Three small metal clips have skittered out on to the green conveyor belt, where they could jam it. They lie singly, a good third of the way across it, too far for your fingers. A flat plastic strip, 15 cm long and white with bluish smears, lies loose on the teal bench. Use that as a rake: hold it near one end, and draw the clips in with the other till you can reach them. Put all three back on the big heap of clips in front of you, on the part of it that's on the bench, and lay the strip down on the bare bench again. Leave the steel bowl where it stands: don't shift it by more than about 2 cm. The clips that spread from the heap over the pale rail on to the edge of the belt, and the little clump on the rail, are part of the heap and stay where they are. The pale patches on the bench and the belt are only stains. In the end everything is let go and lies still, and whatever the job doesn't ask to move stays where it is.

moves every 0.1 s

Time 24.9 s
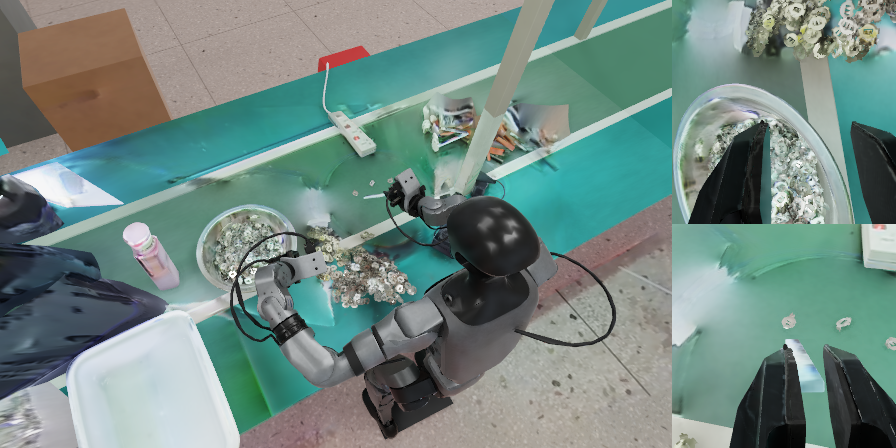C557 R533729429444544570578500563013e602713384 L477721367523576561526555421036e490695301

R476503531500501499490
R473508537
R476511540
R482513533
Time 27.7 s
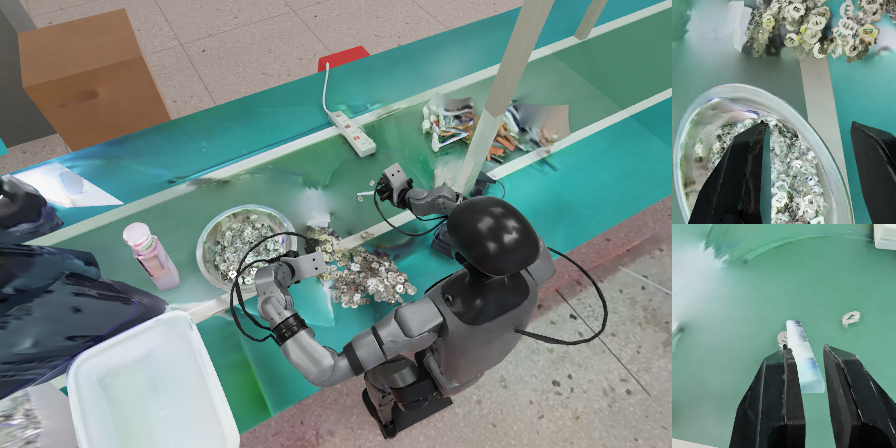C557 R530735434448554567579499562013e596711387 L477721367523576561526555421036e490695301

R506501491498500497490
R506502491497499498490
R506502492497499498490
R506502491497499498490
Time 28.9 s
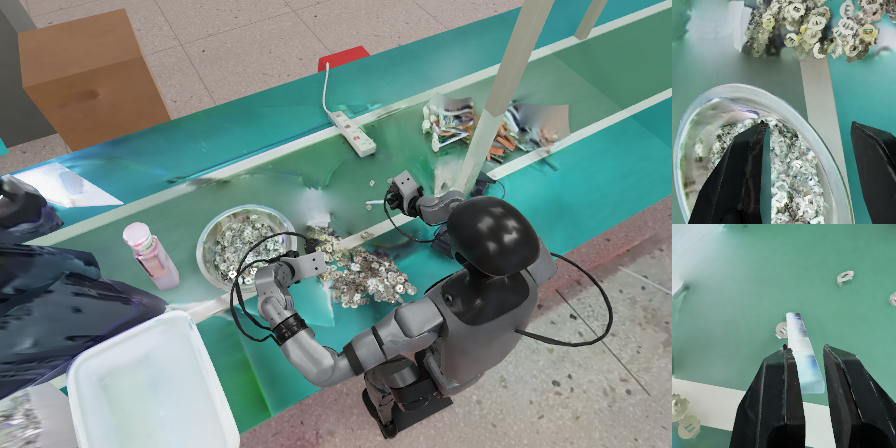C557 R537735426450558564579499561013e602713384 L477721367523576561526555421036e490695301

R507502489
R507502490
R507503490
R506503492
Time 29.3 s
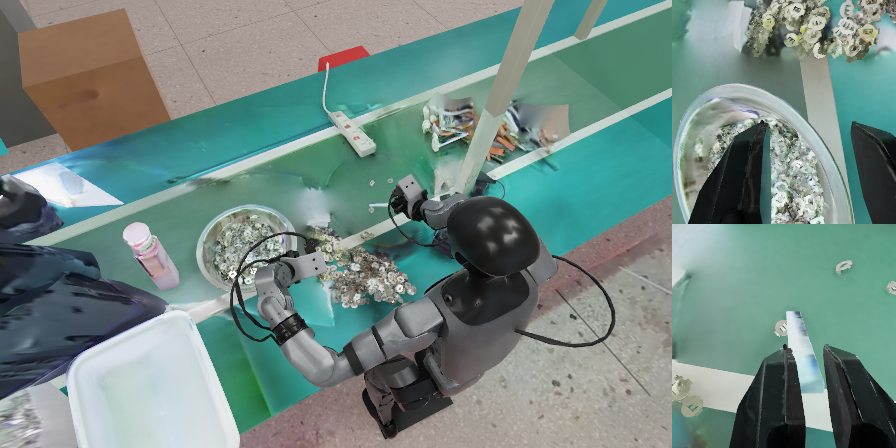C557 R539735423450558564579499562013e604715383 L477721367523576561526555421036e490695301

R505503493
R503503495
R503503495
R501493498500499500490
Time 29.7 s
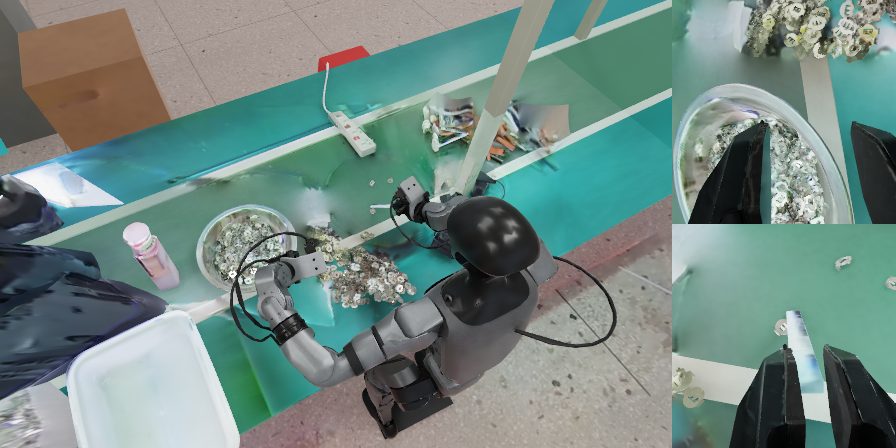C557 R540735422450558564579499562013e606715383 L477721367523576561526555421036e490695301

R500483500501499501490
R506483516504504503490
R512489530506508505490
R514496535506510505490
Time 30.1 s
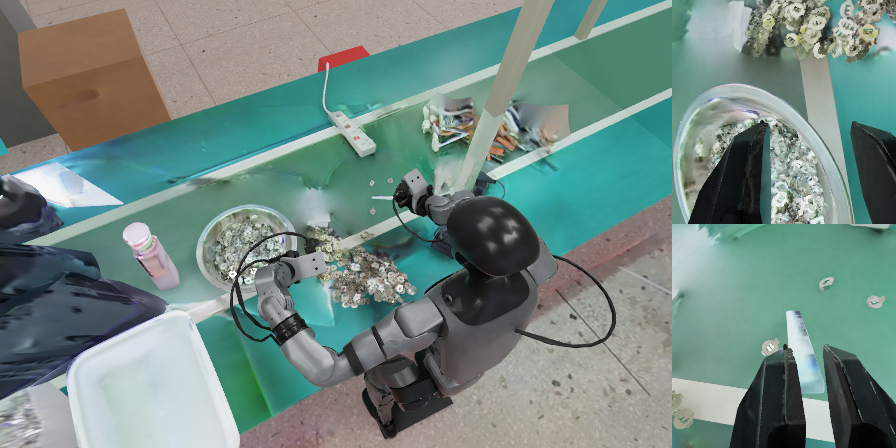C557 R542731427451554569581500558013e606713384 L477721367523576561526555421036e490695301

R514499535505510503490
R509500522503506502490
R506499512502504501490
R502497505
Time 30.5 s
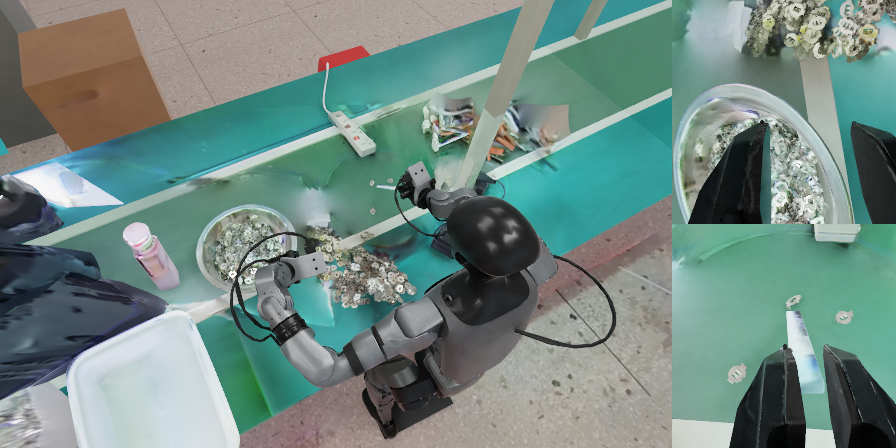C557 R545731434455551573585500553013e607713384 L477721367523576561526555421036e490695301

R501499503
R501499502
hold
hold
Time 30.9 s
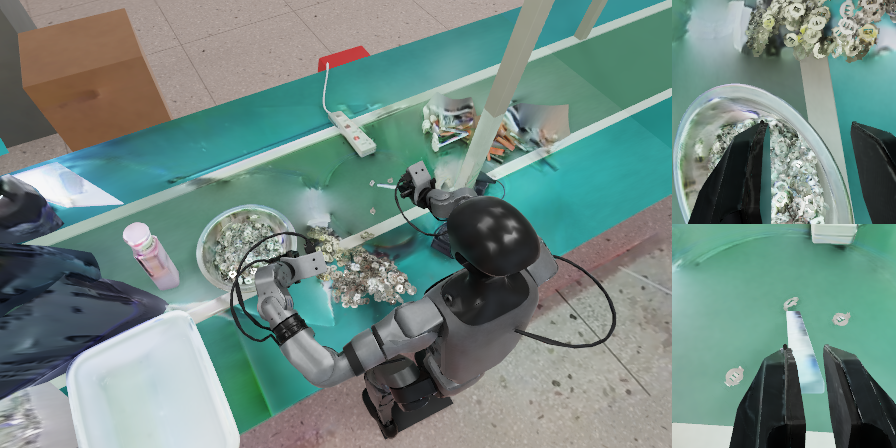C557 R545731434455550574585500552013e607713384 L477721367523576561526555421036e490695301

hold
hold
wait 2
R494498508499499499490
R489496518498499498490
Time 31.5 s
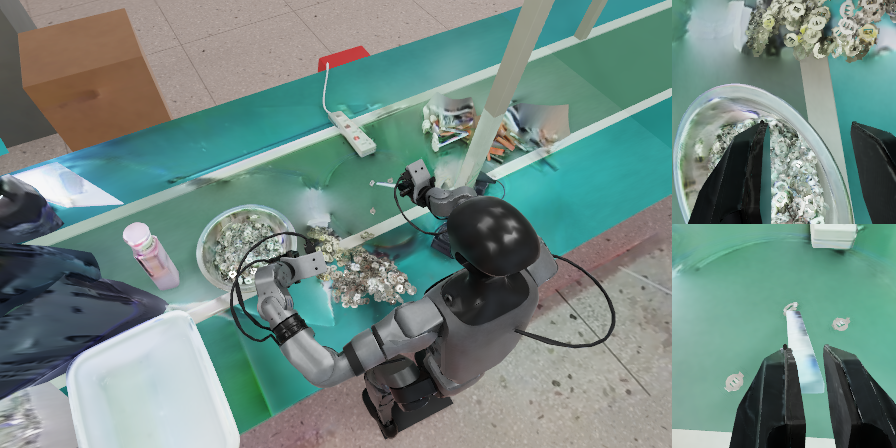C557 R544729436455550574585500552013e605711385 L477721367523576561526555421036e490695301

R482500533495500496490
R478508543492500494490
R482515540492501494490
R491520533493502494490
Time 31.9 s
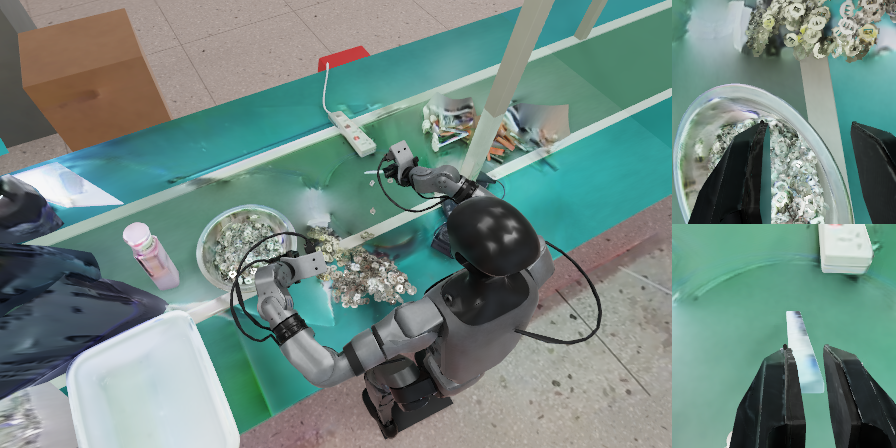C557 R535730449456557570585501553013e593703391 L477721367523576561526555421036e490695301

R500520519496502496490
R503514509499501497490
R503510501
R501507498
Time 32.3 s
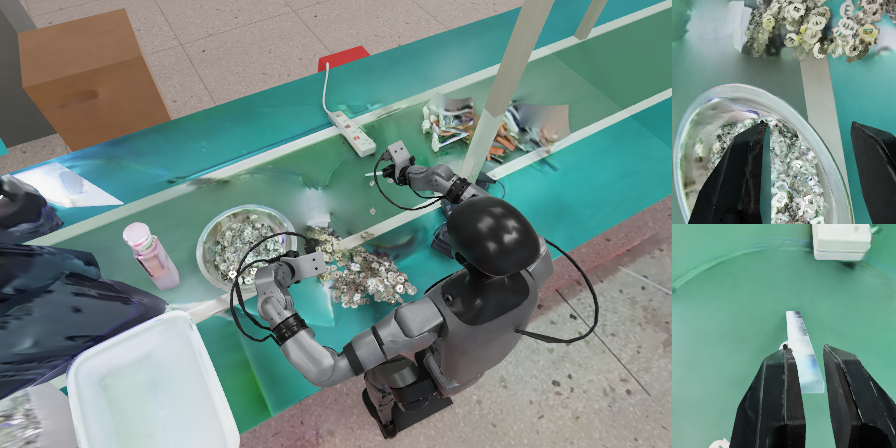C557 R536735452459560569586500551013e589702391 L477721367523576561526555421036e490695301

R501506496
R501503495
R503502494
R504501493499499498490
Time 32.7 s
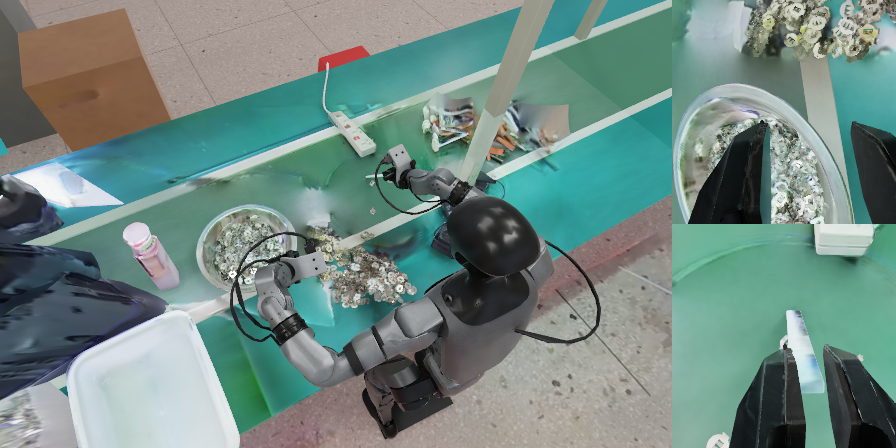C557 R536736450458558570585499552013e591704390 L477721367523576561526555421036e490695301

R505500492498499498490
R505500491497500498490
R504499490496500498490
R504499490496499498490
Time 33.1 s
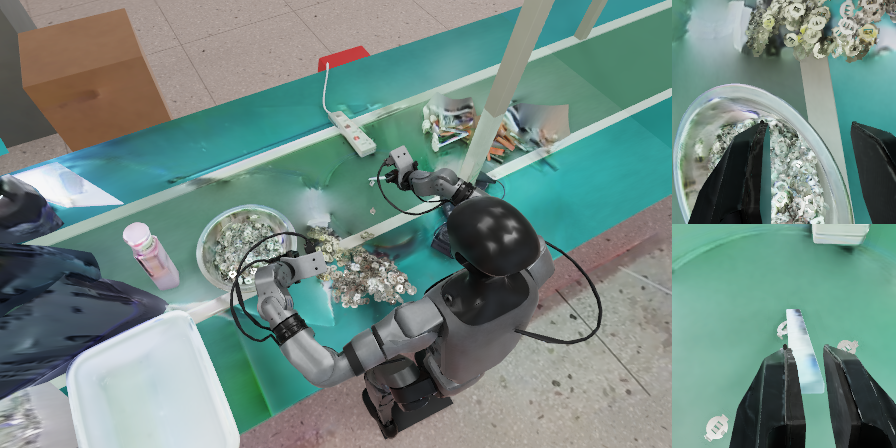C557 R538736448460561568586499552013e593705390 L477721367523576561526555421036e490695301

R505500491496499498490
R505500491497499498490
R504500490497500498490
R505500490497500498490
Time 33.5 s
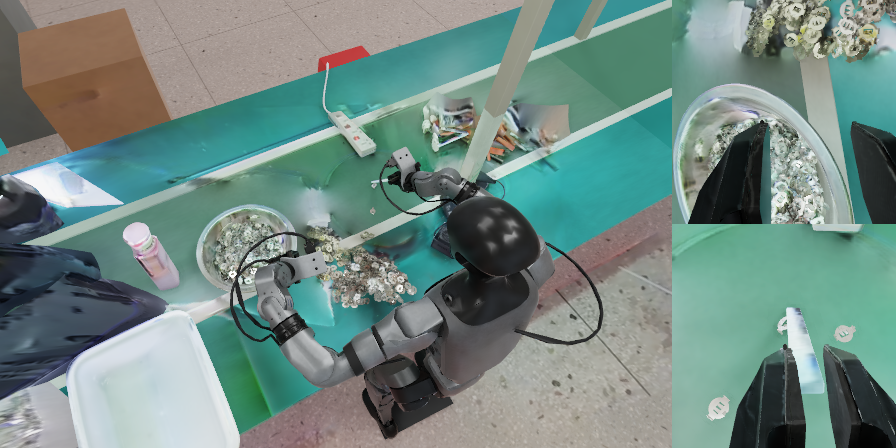C557 R540735445461563567586499552013e595705390 L477721367523576561526555421036e490695301

R505500490496499499490
R505500490496499498490
R505500490496499498490
R505500490497499498490
